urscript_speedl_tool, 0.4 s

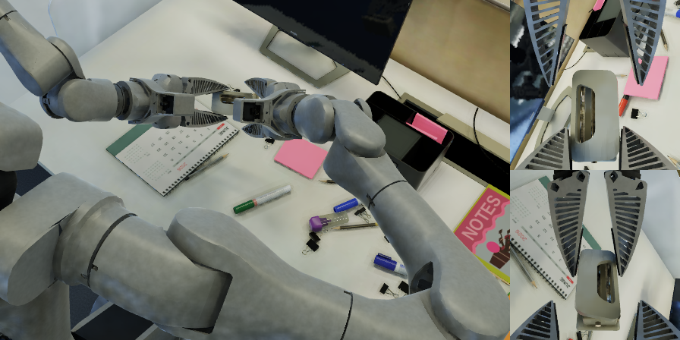R -2 873 754, -38 66 65, 6 -68 73, 81. L -63 896 782, 69 55 47, -6 69 -73, 51. Camera 1074, 1 82 57, 100 -1 0

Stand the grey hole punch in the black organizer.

speedl(in_tool([-0.001, 0.004, 0.019, 0.00, 0.00, 0.00]), a=5) # right
rq_move(83) # right
speedl(in_tool([0.000, 0.000, 0.000, 0.00, 0.00, 0.00]), a=5) # left
rq_move(187) # left
